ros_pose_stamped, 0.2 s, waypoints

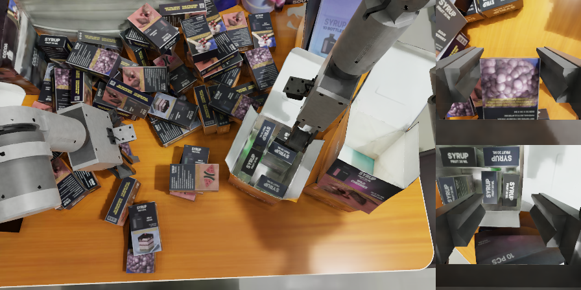R 544 -242 176, -1 0 -100, 88 -47 -1, 47. L 546 77 64, 21 -12 -97, -94 -29 -17, 51. Camera 353 -82 728, 28 -3 -96, -2 -100 2
right_pose: {position: {x: 0.5437, y: -0.2417, z: 0.1757}, orientation: {x: -0.857, y: -0.516, z: 0.006, w: 0.001}}
right_gripper: {position: 0.0474}
left_pose: {position: {x: 0.5457, y: 0.0768, z: 0.0640}, orientation: {x: -0.793, y: 0.596, z: -0.122, w: 0.015}}
left_gripper: {position: 0.0510}

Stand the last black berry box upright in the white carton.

right_pose: {position: {x: 0.5457, y: -0.2437, z: 0.1857}, orientation: {x: -0.858, y: -0.514, z: 0.001, w: 0.001}}
right_gripper: {position: 0.0490}
left_pose: {position: {x: 0.5457, y: 0.0768, z: 0.0800}, orientation: {x: -0.708, y: 0.686, z: -0.150, w: 0.078}}
left_gripper: {position: 0.0442}
